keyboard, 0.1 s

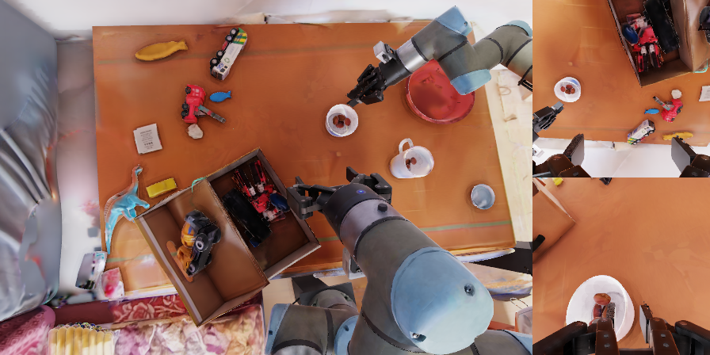R 338 887 350, -56 76 -32, 7 43 90, 28. L 145 533 68, -10 88 47, -98 -1 -17, 88. Camera 964, 9 99 12, 100 -9 0

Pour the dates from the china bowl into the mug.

R> a2 f3 s1
